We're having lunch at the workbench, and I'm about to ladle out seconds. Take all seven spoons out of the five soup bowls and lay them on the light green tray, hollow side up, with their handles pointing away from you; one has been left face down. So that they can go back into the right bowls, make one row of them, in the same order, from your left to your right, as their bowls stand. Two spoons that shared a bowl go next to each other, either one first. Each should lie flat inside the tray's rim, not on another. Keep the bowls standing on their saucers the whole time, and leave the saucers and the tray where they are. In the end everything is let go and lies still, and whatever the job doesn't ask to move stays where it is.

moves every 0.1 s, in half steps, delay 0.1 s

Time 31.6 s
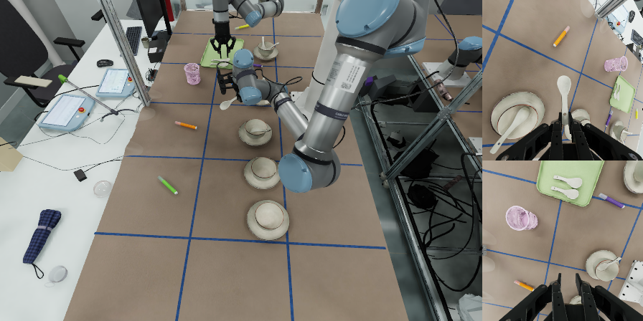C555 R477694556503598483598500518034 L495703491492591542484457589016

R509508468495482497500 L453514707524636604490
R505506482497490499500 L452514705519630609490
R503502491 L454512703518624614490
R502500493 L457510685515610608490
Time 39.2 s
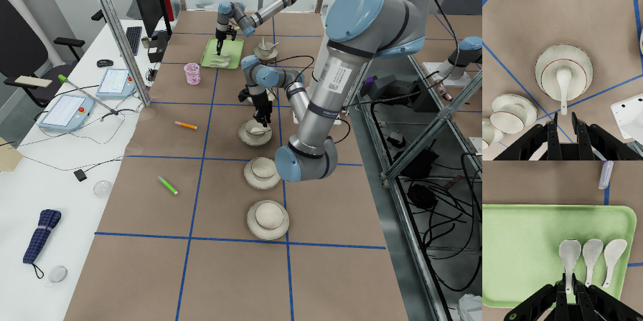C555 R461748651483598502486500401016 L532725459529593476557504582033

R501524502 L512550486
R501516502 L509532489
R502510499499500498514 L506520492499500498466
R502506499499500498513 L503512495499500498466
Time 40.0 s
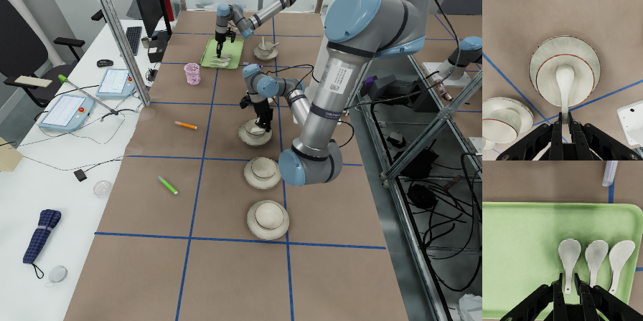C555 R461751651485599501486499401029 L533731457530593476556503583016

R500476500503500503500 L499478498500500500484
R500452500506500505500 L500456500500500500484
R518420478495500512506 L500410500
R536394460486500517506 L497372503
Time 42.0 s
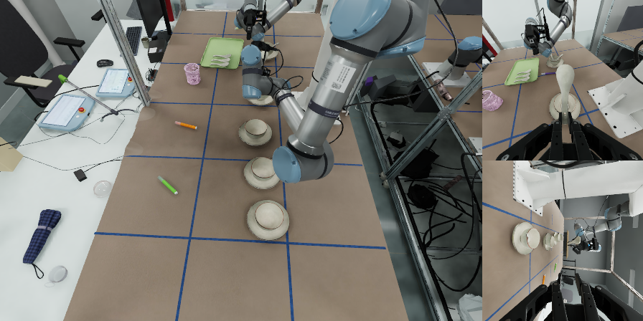C555 R514679586496510401500401490034 L520688521514568572591521463016

R530462436477494499500 L468442673591546610490
R517478459487498500500 L467442671588538615490
R508488479494500500500 L467442669583528621490
R505494488 L468442667580518622490
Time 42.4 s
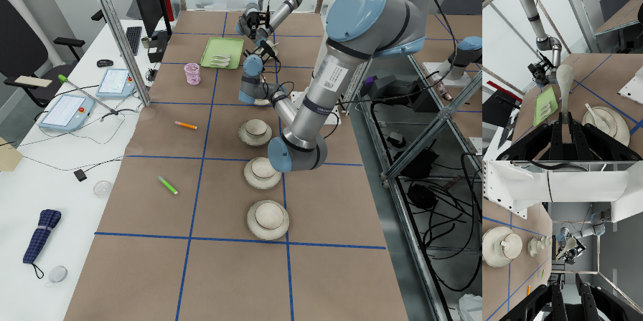C555 R518675579499501400499400499034 L515682542505541591561571465016

R503496495 L469448652571508614490
L474452638564502604490
L480460611549496583490
L484466589540494567490
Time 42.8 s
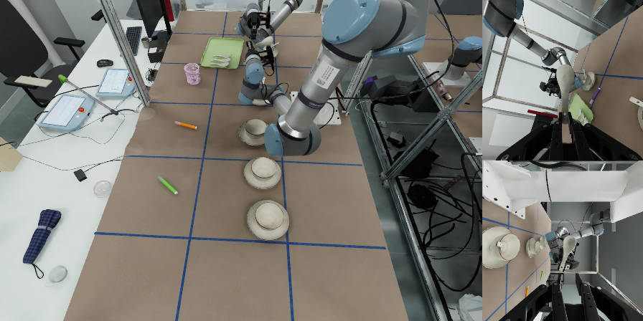C555 R518674578499500400499400500034 L512678558497515599524596486016

L489476560526494544490
L495482537517496526490
L496488520509498514490
L499490511504500507490
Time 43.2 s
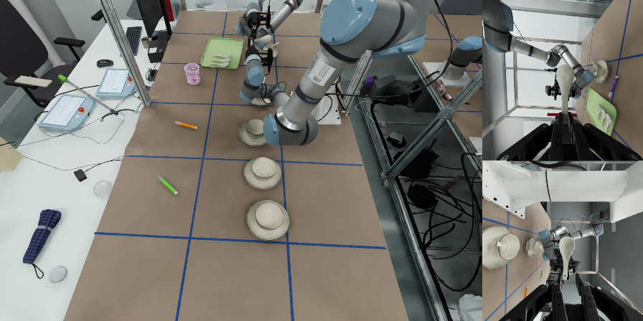C555 R518674578498500400499400500034 L510675567493501600502600499016

L500492506
L499494504
L501494504
L501496502
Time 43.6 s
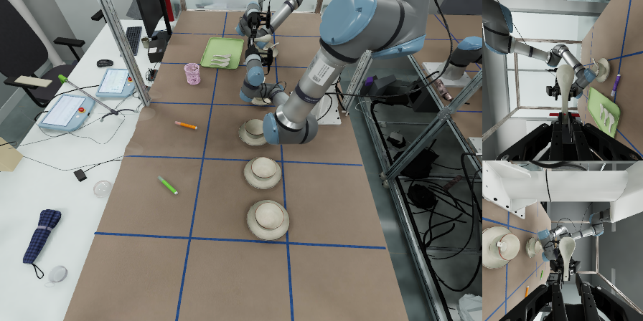C555 R518674578498500400499400500034 L510674567493500600500600500016

hold
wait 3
R503502482500504500500
R506502467499510498500
R507502448501512497500
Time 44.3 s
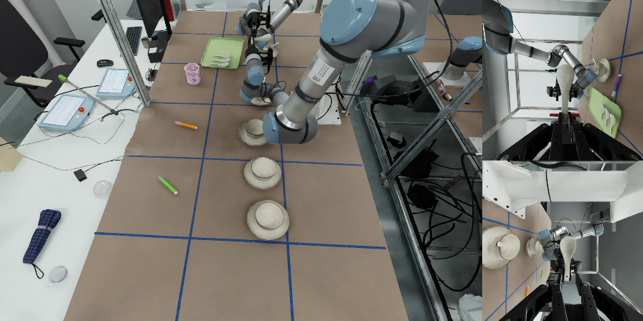C555 R518674578498500400499400500034 L511674568493500600500600500016

R507502435499512498500
R505502436499510498500
R503502441500506500500
R502500458
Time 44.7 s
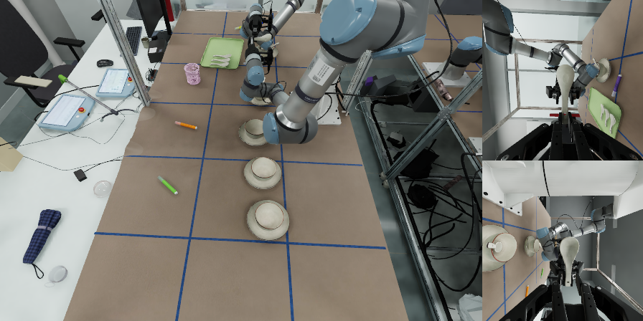C555 R518675572493500400498400500034 L511674568493500600501600500016

R501498470
R501498483500500500466
R501498489500500500466
R502498493500500500466
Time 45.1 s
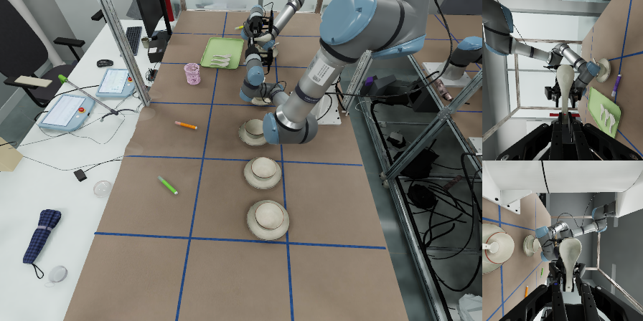C555 R518675568492501400498400499034 L510674567493500600501600500016

R503498495
R501498497500500500481
R501500497500500500485
R502500499500500500485 L500500500500500500518
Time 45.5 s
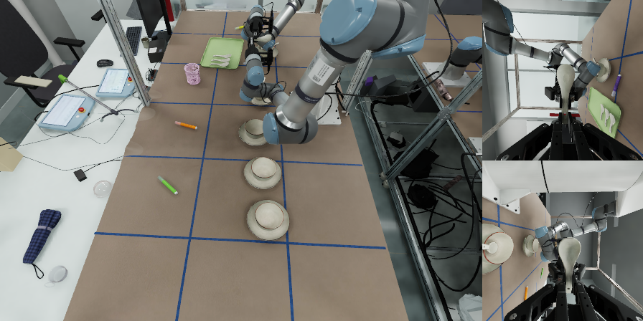C555 R518674567492501400498400499016 L510674567493500600501600500016

R502500499500500500485 L500500500500500500518
R501500502 L500500500500500500518
L500500500500500500518
R501502525 L502500479500500500511
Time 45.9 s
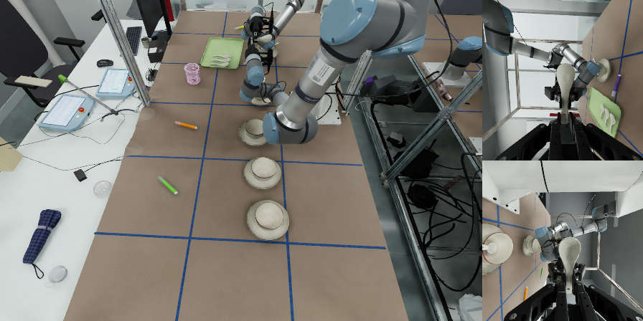C555 R519674567492501400498400500016 L510674567493500600501600500028

R502502547 L503502455
R484522583515504500490 L500504412496500499540
R465542611528508502490 L497506375494500500540
R438572637549514502490 L488510334487500500540
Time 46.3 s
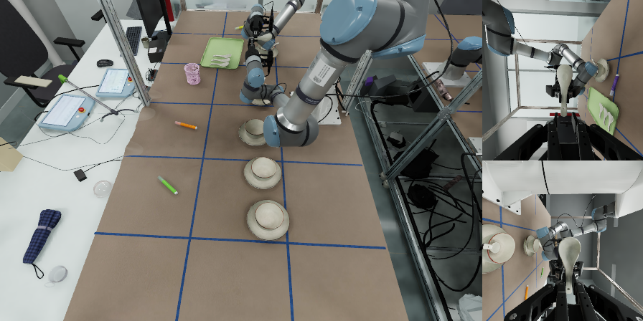C555 R518675573492503400499400497016 L510675561493501600501600499033

R414596656566518503490 L483514302483500499540
R400612671579520505490 L478516279479500498540
R390620680585522505490 L474518265476500497525
R386624686590524506490 L474518259474500498513
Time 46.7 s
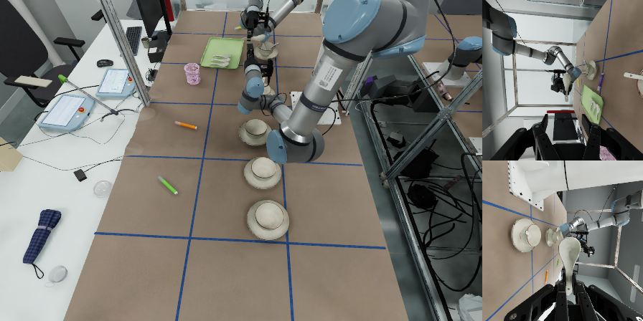C555 R509685588485526405499403474016 L508676540493507599501600493074

R385624689590524506490 L472518255474500498514
R385624690592522505490 L472518255474500498500
R386624692594522505490 L472518253474500498500
R386626694595520502490 L474518253474500498500
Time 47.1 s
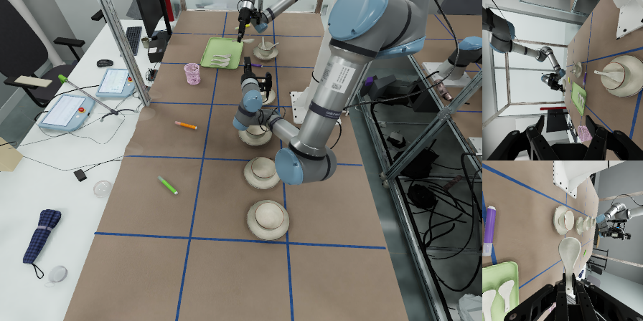C555 R495700609475558423498420440016 L505679511493518598502598482087

R386626694596518500490 L474518253474500498500
R389626696597514495490 L474518253474500498500
R389624696596512493490 L474518253474500498500
R390620693593510490490 L474518255474500498500
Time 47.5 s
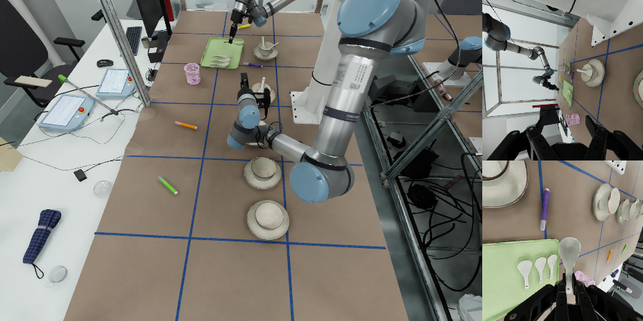C555 R481716632470583454492449414016 L501682481493529596503596472087

R391618691591510489490 L475520257474500498500
R405616667578508488490 L477520277477500499500
R421614644565508488490 L479518297479500498500
R446602603546504492490 L483514338483500499500
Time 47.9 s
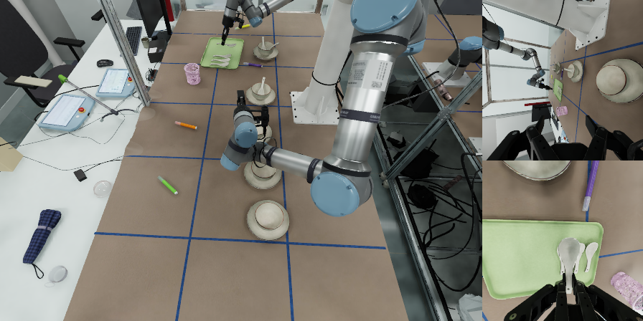C555 R467732656472596492487488402016 L497684450493540592503592461087

R466592565527502494490 L487512370487500498500
R482566537516502497490 L492508414491500499500
R491544519508502498490 L496504447
R497524509 L497502471
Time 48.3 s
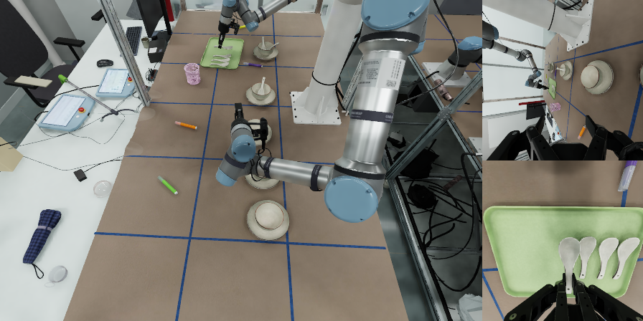C555 R463741663475597503486499401016 L496685436493544590504590456087

R497512505 L500502485
R499506503 L500502494
R499504503
hold
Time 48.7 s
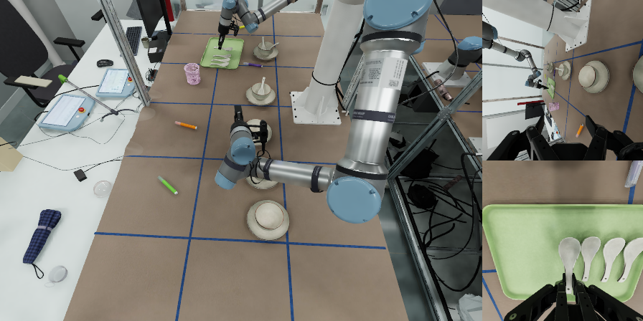C555 R463744664475597504485500401016 L495685434493545589504589455087

hold
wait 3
R498512501499500490490
R498524501495502478490
R498538501497502476490
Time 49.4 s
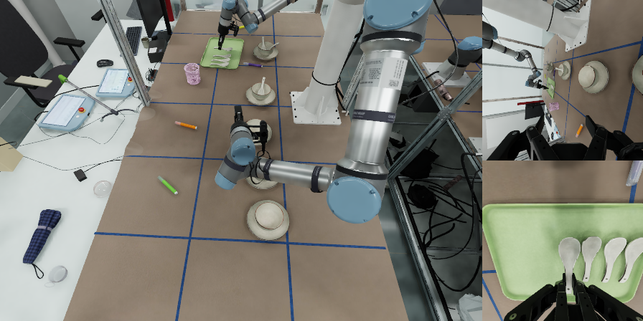C555 R463744664476597504485500401016 L495686433493545589504589455087

R497546503495502478490
R499538503497502484490
R499526503499500490490
R499514503498500494514
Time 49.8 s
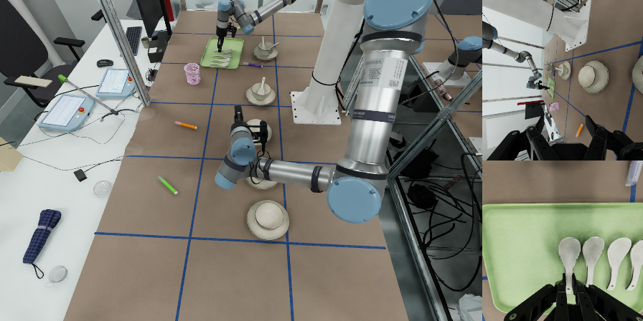C555 R462750664485599503484500401016 L495686433493545589504589455087

R499508503499500498513
R499502503499500498513
R500500500500500500513
R500478500500500500507
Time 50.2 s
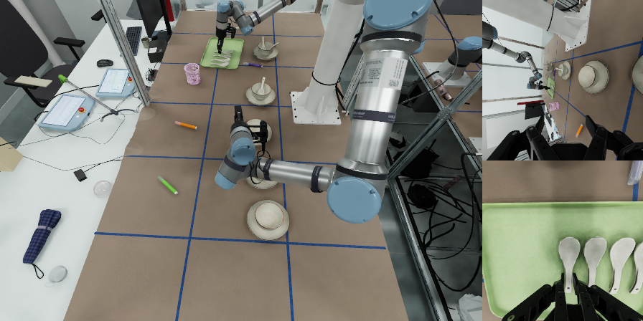C555 R462751664487599502484500401029 L495686434493545589504589455087

R500456500
R516438472503512497506
R535428445507524496506
R563434399513544494506
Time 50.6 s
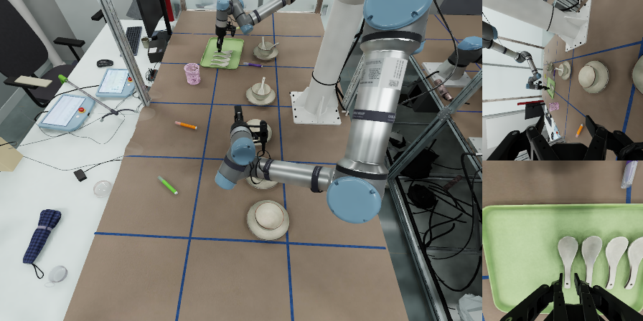C555 R462747663487599503483501401029 L495686434493545589504589455087

R585442363519560492506
R604452334522572491500
R613456318525580492500
R618458306528582496500
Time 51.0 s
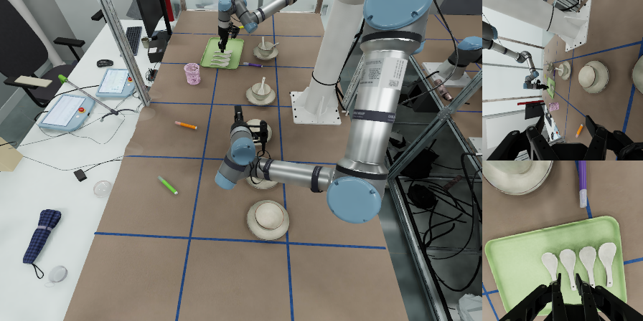C555 R473739646493599513458509410035 L495686434493545589504589455087

R623460303530584497500
R625460300534584500500
R625460300535584504500
R625458300536582508500
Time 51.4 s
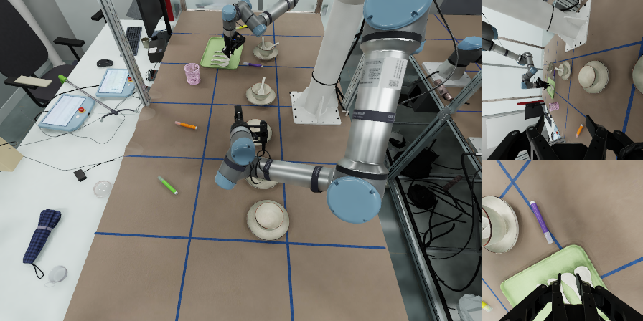C555 R485735625501597525433519428035 L495686434493545589504589455087

R625458300538580509500
R625458300540580513500
R625458300542578514500
R625458300543578516500
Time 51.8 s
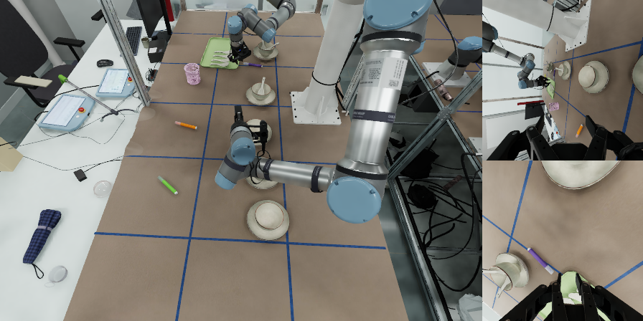C555 R499731601509592538413525459035 L495686434493545589504589455087

R625460302546576519500
R624460305546574521500
R621460308547570523500
R609462324543562522500
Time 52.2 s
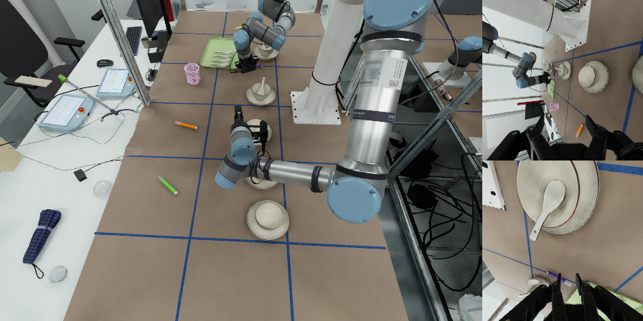C555 R514726577517585550403523494035 L495686434493545589504589455087

R600466341540556521500
R580472373533544519500
R565478398528534515500
R544484432518522511500
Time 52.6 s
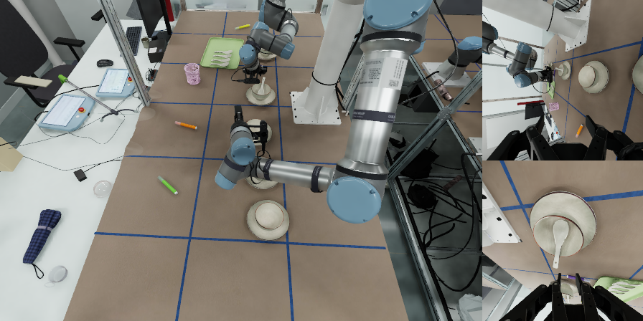C555 R526722556523577560403512522035 L495686434493545589504589455087

R529490458511514507500
R516494478506506505500
R509498489
R507500496
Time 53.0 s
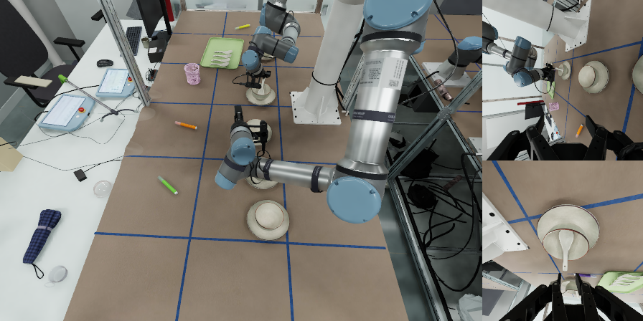C555 R529721551525575562404508528035 L495686434493545589504589455087

R504500499
hold
hold
hold
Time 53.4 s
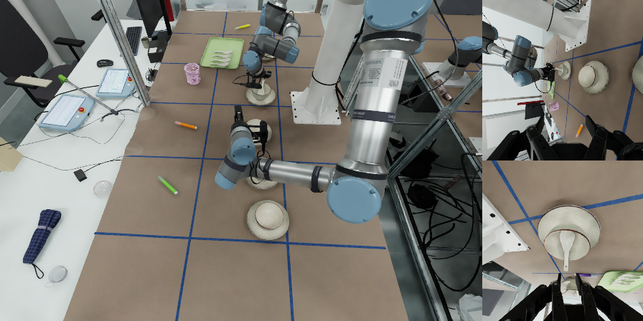C555 R530721551524574562404508528035 L495686434493545589504589455087

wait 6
R507516517496502501500
R517532535491502505500
R525552553487502506500
R533566565483502507500
R532566561487502506500
R527562554491502505500
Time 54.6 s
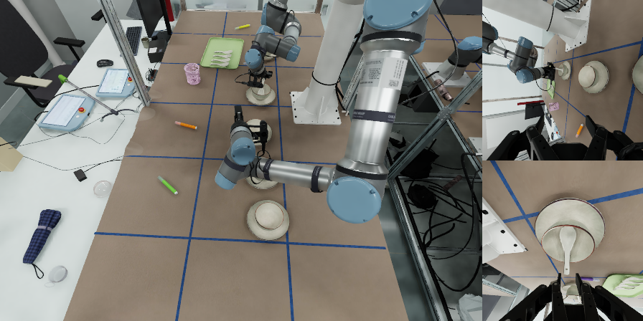C555 R532726556523578558404507528035 L495686434493545589504589455087

R518544538495500504500
R512530524
R506518513498500501466
R504510507500500500466
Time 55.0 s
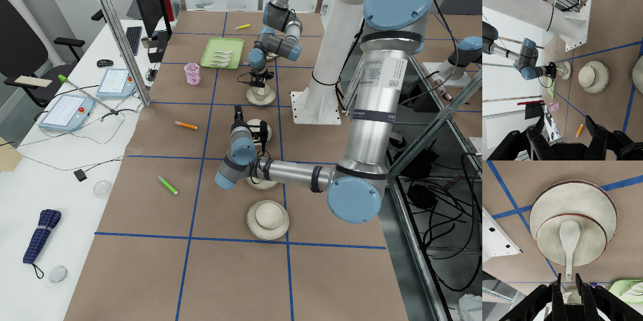C555 R535732562522580556404506528035 L495686434493545589504589455087

R503506503500500500466
hold
R502502499500500500480
R502500499500500500485
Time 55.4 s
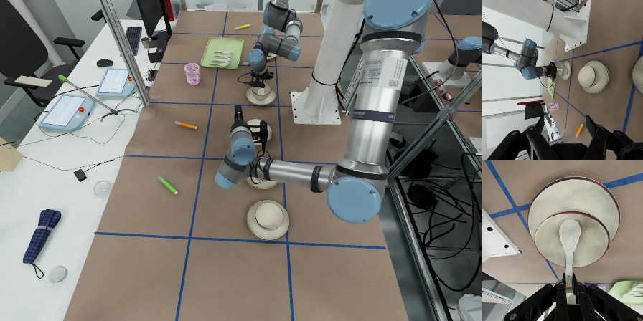C555 R535732562522580556404506528016 L495686434493545589504589455087

R500478500500500500485
R500454500500500500485
R500410500
R497372499
R485332511497496497490
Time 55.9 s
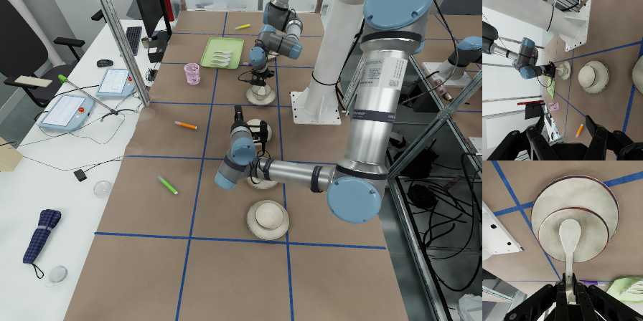C555 R535728562522580556404507528016 L495686434493545589504589455087

R475306527494490495490
R445336573484474488490
R416376616476458482490
R394438652470446478490
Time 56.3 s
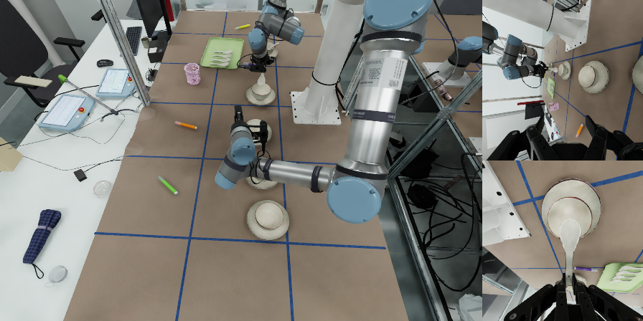C555 R531706567521581554403510521016 L495686434493545589504589455087

R381490677467436475490
R372526690466432473490
R370546695465428475490
R369556698467426475490
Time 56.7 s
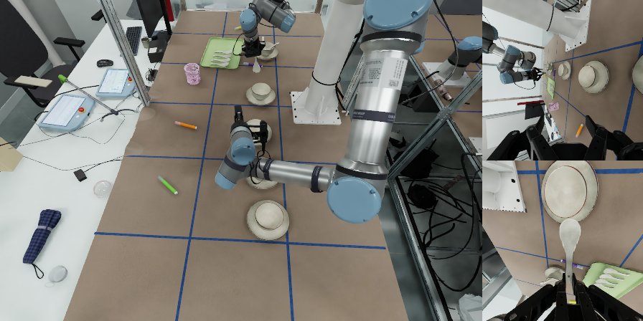C555 R517706588517586548403522493016 L495686434493545589504589455087

R367560698466424477490
R367562698468424478490
R367564700469422480490
R367566700469422482490
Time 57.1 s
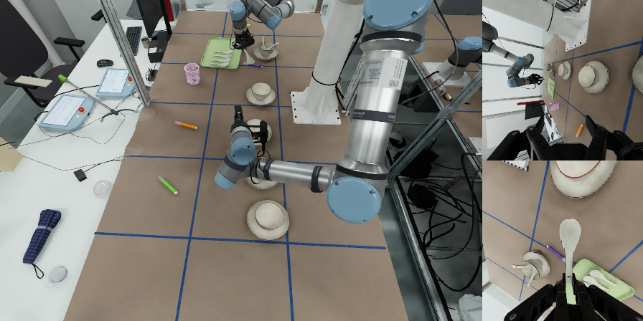C555 R503712608512591540411528464016 L495686434493545589504589455087

R366566703472422484490
R366566703472420485490
R366566703473420487490
R368566702474418491490
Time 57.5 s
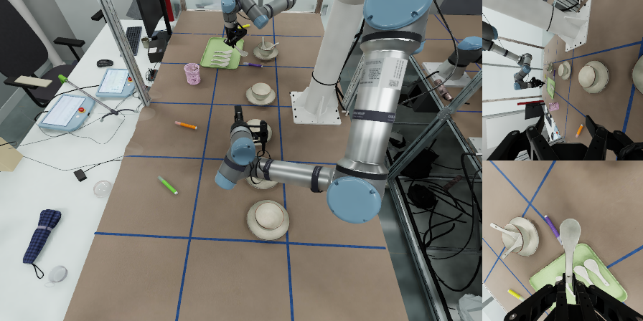C555 R487721632507595532430527434016 L495686434493545589504589455087

R368566702476418491490
R370566701477418494490
R371566699477420494490
R387570675482430497490
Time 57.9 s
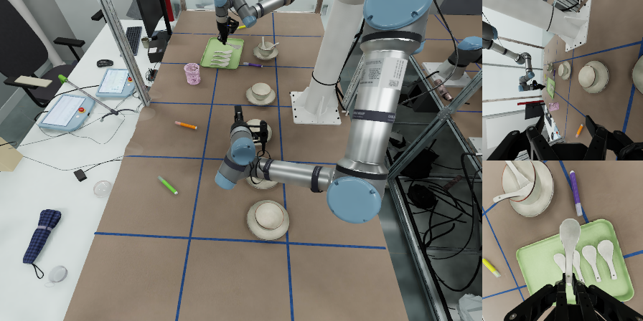C555 R471729655501597523457521412016 L495686434493545589504589455087

R401576654485438498490
R431576609489456499490
R454572569494472500490
R472552538496484501490
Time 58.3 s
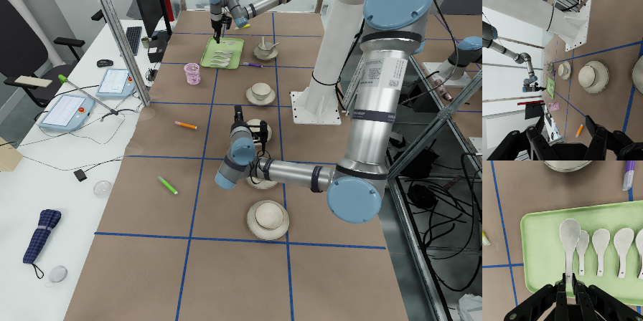C555 R459739675497599516484515403016 L495686434493545589504589455087

R485534519498492501490
R490518509
R495508504
R496504499
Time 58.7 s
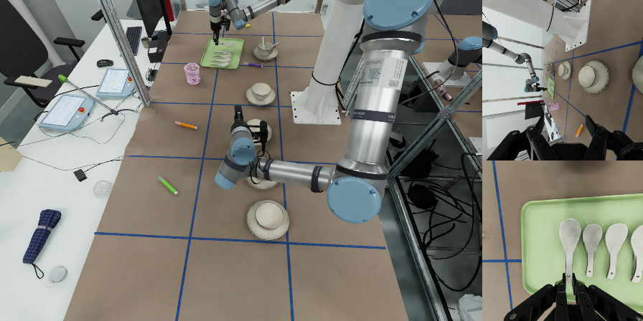C555 R457743678496599515487514402016 L495686434493545589504589455087

hold
hold
hold
hold
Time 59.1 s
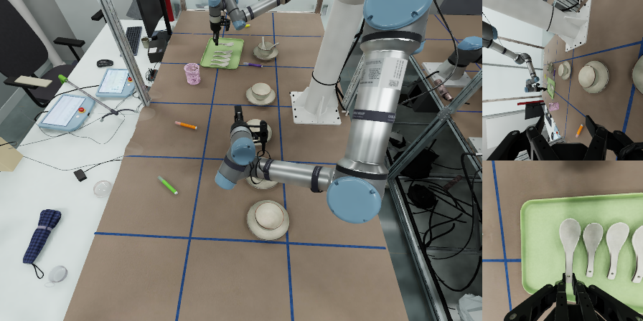C555 R457744678496599515487514402016 L495686434493545589504589455087

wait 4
R501516502503500497490
R499532504507500496490
R499542503507500496490
R499546503505500496490
R499536503
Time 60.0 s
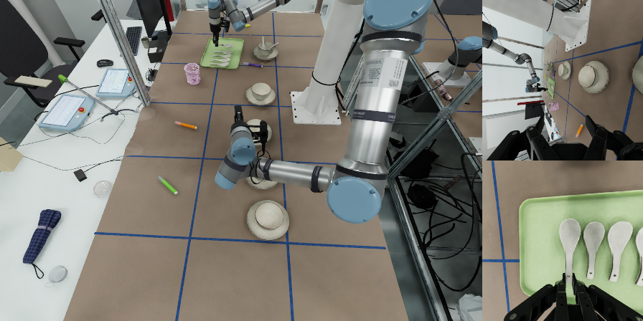C555 R456747678498599517487517402016 L495686434493545589504589455087

R500524500
R500516500500500500514
R500508500500500500513
R500504500500500500513
